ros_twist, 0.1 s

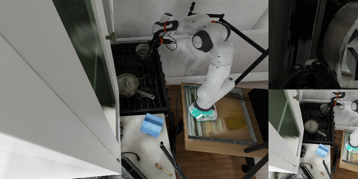R 411 -505 103, 27 12 -95, 89 35 30, 33. Camera 464 556 1129, 5 -51 -86, -99 -10 0

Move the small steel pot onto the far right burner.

twist: {linear: {x: 0.000, y: 0.000, z: 0.000}, angular: {x: 0.00, y: 0.00, z: 0.00}}
gripper: {position: 0.033}
